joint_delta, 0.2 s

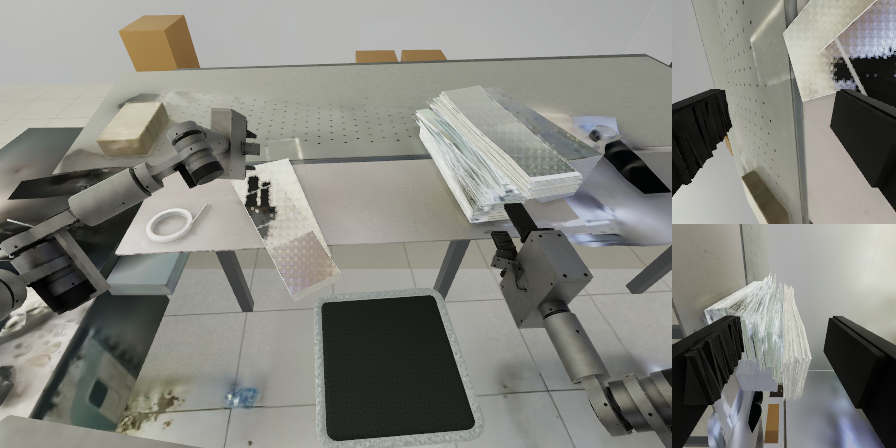R joints 96 -92 -96 -119 -37 32 -46, 560 -235 134, 99 15 1, -1 2 100, 60. L joints 33 69 -57 -80 -10 73 34, 787 331 94, 78 2 -63, -63 -1 -78, 71. Base. Head 8 46. Camera 125 8 550, 69 11 -72, 14 -99 -2

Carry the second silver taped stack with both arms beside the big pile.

R496496492500500498500500 L514499500475525512481501 B500500500 E500499
